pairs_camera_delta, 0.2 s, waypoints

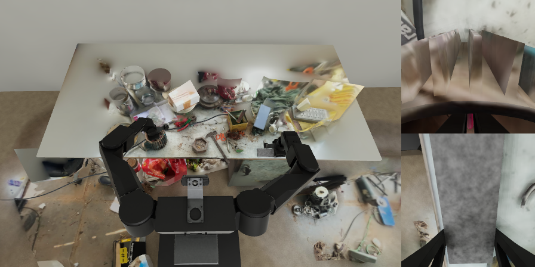R 474 121 1380, -8 47 88, 4 -88 47, 54. L -296 33 1399, 0 48 88, 39 81 -44, 6. Camera 1293, 0 -47 -88

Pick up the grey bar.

R: position x=+0 y=+0 z=+0 rotation rx=+0.0 ry=-0.3 rz=+0.2 grip=-41 | L: position x=-3 y=+1 z=-1 rotation rx=+0.2 ry=+0.0 rz=+0.2 grip=-6
